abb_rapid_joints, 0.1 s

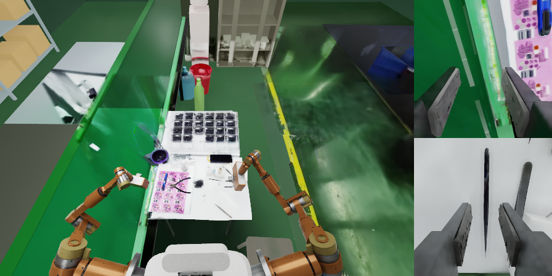R joints 141 -76 -109 -79 49 110 -47, 494 -216 49, 1 18 -98, 100 -2 0, 20. L joints 50 68 -60 -112 -46 112 -46, 462 364 124, 20 -5 -98, -26 -96 0, 30. Camera -77 -18 1234, 63 -2 -78, -3 -100 1
T_ROB_R: MoveAbsJ [141.5,-76.2,-109.4,-79.2,49.2,110.3,-47.5], vmax, fine, tool0;
T_ROB_R: g_MoveTo 19.9;
T_ROB_L: MoveAbsJ [49.6,68.0,-60.2,-111.6,-46.0,111.6,-45.6], vmax, fine, tool0;
T_ROB_L: g_MoveTo 30.2;

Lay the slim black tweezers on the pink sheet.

T_ROB_R: MoveAbsJ [141.3,-76.2,-109.8,-78.6,49.1,109.2,-47.9], vmax, fine, tool0;
T_ROB_R: g_MoveTo 18.7;
T_ROB_L: MoveAbsJ [49.6,68.3,-60.0,-111.5,-45.7,111.4,-45.8], vmax, fine, tool0;
T_ROB_L: g_MoveTo 30.1;
